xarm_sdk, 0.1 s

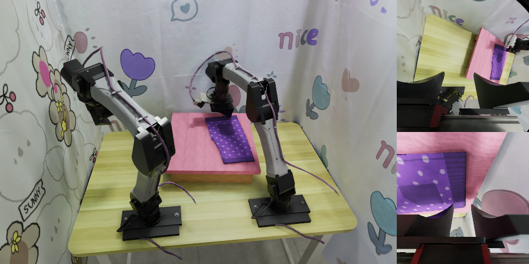R 431 -113 131, 12 0 -99, 99 5 12, 45. L 218 312 303, 68 -16 -72, 15 -93 35, 80. Camera -524 125 841, 76 -8 -65, -11 -99 0
right.set_servo_cartesian([431.3, -113.4, 131.2, 173.0, 0.6, 92.8])
right.set_gripper_position(444)
left.set_servo_cartesian([218.2, 312.3, 303.3, 154.1, -37.3, 25.7])
left.set_gripper_position(777)

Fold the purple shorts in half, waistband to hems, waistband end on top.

right.set_servo_cartesian([432.5, -112.6, 122.6, 173.5, 0.5, 92.8])
right.set_gripper_position(447)
left.set_servo_cartesian([218.5, 312.4, 303.5, 154.1, -37.3, 25.7])
left.set_gripper_position(786)
